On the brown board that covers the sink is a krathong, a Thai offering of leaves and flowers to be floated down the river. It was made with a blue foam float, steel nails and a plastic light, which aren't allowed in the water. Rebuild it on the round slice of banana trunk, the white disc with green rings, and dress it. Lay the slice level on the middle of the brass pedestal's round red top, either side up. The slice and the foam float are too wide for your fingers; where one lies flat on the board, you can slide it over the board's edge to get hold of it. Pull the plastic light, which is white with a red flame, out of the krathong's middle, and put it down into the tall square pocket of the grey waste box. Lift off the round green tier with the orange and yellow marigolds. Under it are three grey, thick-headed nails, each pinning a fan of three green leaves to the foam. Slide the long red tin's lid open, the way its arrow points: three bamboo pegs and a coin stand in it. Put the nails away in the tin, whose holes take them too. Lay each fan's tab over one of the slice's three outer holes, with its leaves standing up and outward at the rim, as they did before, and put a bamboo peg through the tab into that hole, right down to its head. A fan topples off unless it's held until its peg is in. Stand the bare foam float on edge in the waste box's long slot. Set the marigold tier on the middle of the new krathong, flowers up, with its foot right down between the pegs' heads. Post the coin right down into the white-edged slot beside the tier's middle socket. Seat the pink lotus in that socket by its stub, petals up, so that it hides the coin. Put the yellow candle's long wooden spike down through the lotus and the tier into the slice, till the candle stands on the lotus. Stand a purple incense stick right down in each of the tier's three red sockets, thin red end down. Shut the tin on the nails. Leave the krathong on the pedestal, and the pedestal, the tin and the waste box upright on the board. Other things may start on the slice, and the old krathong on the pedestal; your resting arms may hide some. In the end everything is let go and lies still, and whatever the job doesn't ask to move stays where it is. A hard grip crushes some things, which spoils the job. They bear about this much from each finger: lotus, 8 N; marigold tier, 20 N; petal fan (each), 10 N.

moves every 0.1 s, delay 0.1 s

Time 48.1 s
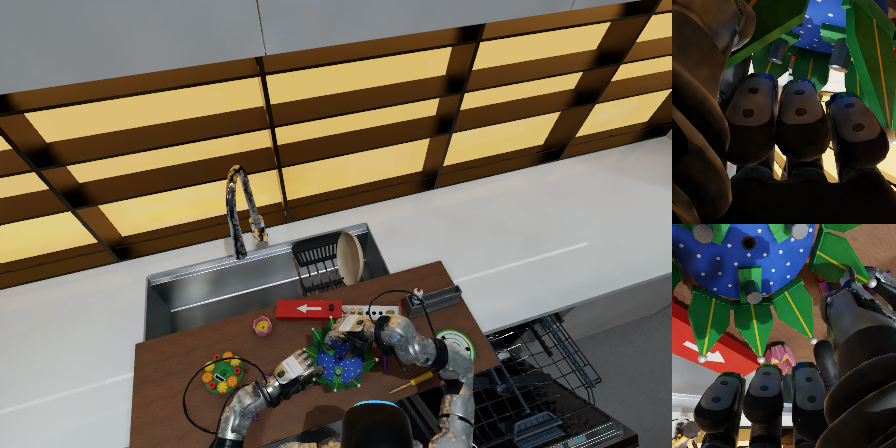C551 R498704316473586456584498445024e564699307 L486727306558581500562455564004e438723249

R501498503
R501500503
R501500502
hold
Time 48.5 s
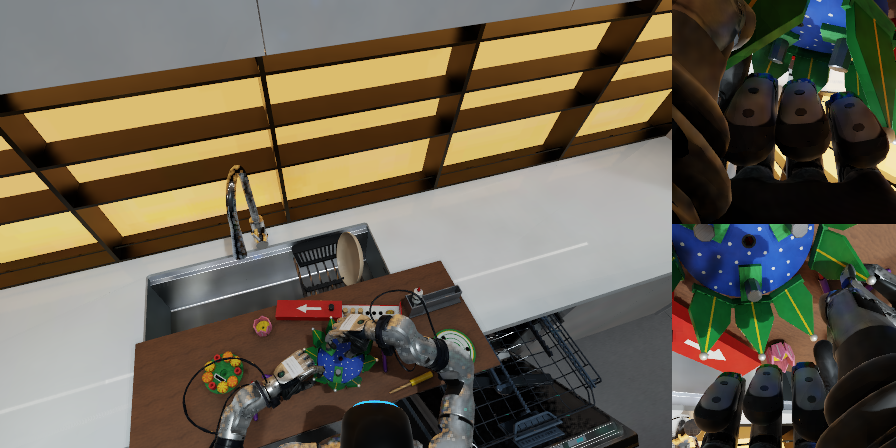C551 R498703317472585456583499445024e564700307 L486727306558581500562455564004e438723249

hold
hold
R499511499
R497522497
R496532494
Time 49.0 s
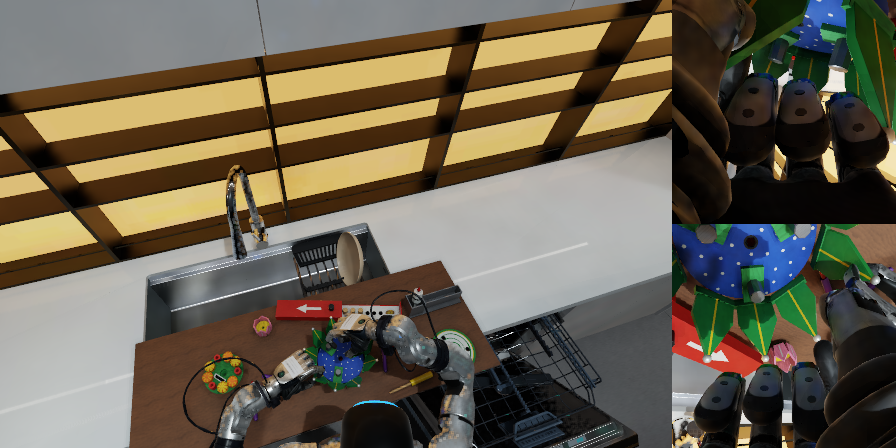C551 R499705317471585456583499444024e564701307 L486727306558581500562455564004e438723249

R495532492
R494529491
R494523492
R495519493
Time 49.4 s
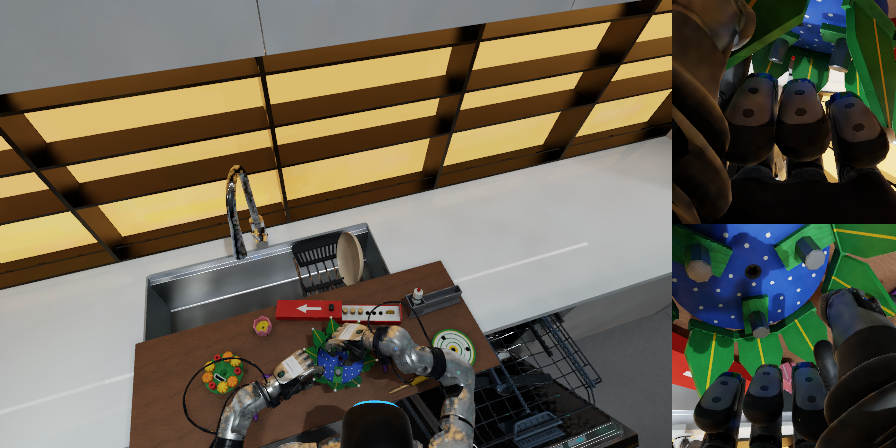C551 R498716315471585456582498443024e566708305 L486727306558581500562455564004e438723249

R496515494
R497513495
R497511495
R497510495
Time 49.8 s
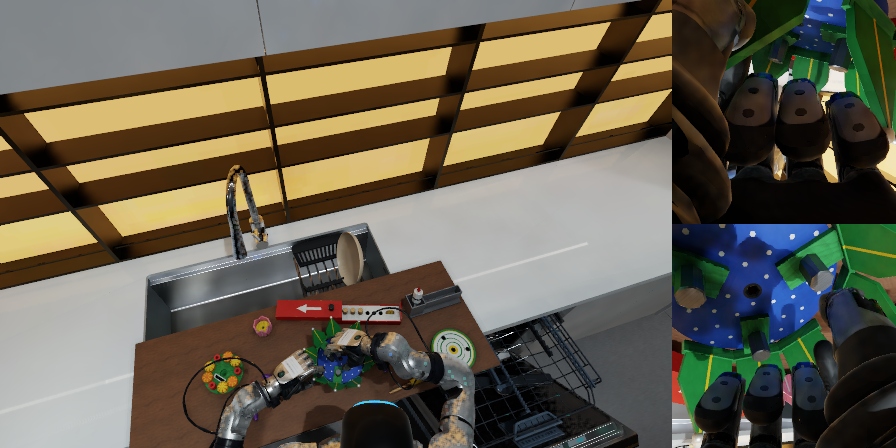C551 R497721315471585456582498443024e566711304 L486727306558581500562455564004e438723249

R497509495
R497509495
R497508494
R497505494
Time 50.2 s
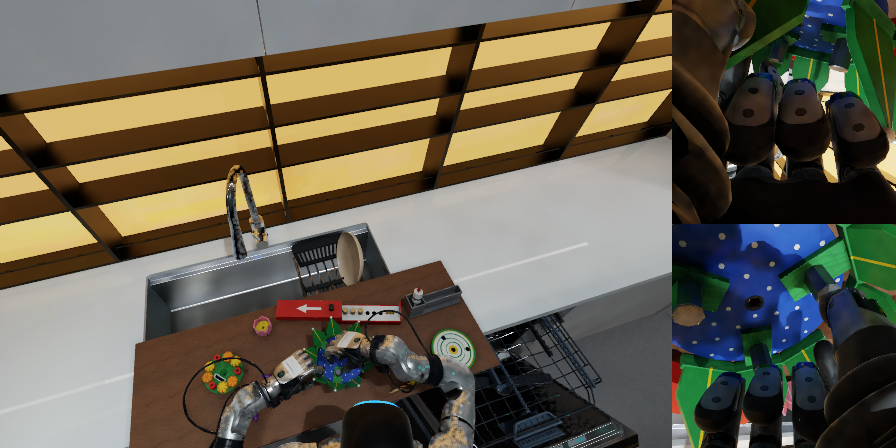C551 R497724314471585457582498442024e567712304 L486727306558581500562455564004e438723249

R497502495
R498501496
R498501496
R498501496
R498501496
R499501498
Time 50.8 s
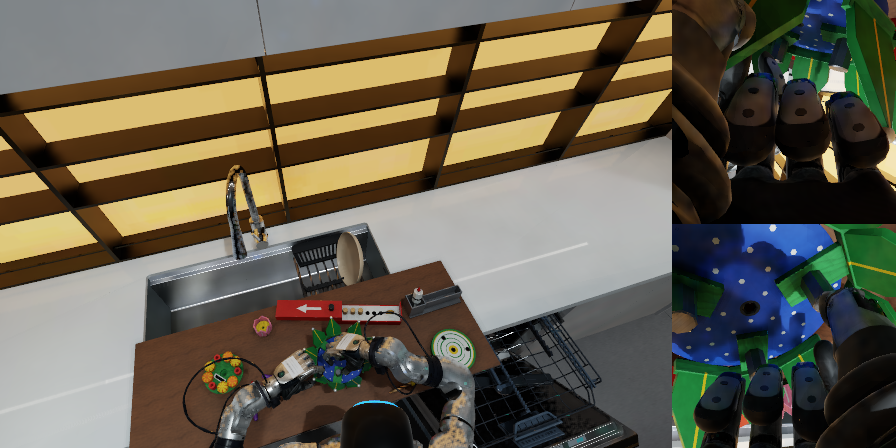C551 R496725313472586457582499443024e567713303 L486727306558581500562455564004e438723249

hold
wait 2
R500503498
R501506497500499499500
R502512497
